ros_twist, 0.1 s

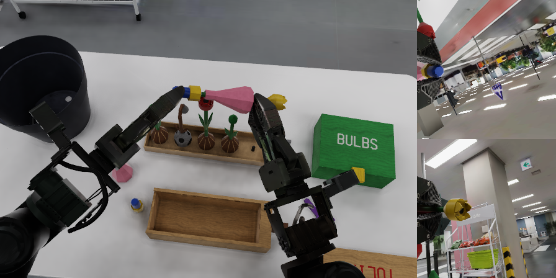R 513 -78 253, 89 40 21, 10 26 -96, 8. L 491 60 290, 79 -61 1, -27 -33 91, 18. Camera 151 -25 831, 43 4 -90, 10 -100 0

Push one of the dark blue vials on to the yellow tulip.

right_twist: {linear: {x: 0.005, y: -0.003, z: 0.007}, angular: {x: 0.01, y: 0.01, z: -0.04}}
right_gripper: {position: 0.004}
left_twist: {linear: {x: 0.003, y: 0.005, z: 0.003}, angular: {x: 0.00, y: 0.00, z: 0.00}}
left_gripper: {position: 0.000}
